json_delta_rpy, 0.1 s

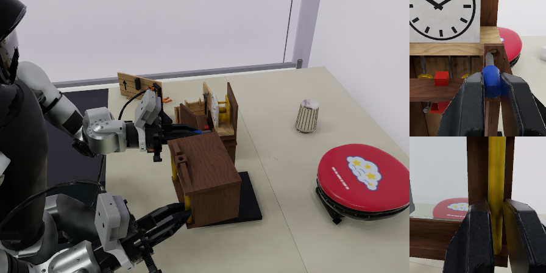R 300 -233 268, 92 30 24, 31 -95 -1, 8. L 344 -18 237, 100 -4 -6, -4 -100 0, 9. Camera 280 -577 679, 12 77 -63, 99 -16 -1

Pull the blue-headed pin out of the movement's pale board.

{"right": {"position": {"x": -0.2, "y": -0.7, "z": -0.2}, "grip": 0.00}, "left": {"position": {"x": -4.6, "y": 6.5, "z": 0.1}, "rotation": {"roll": 0.0, "pitch": 0.0, "yaw": -1.5}, "grip": 0.00}}
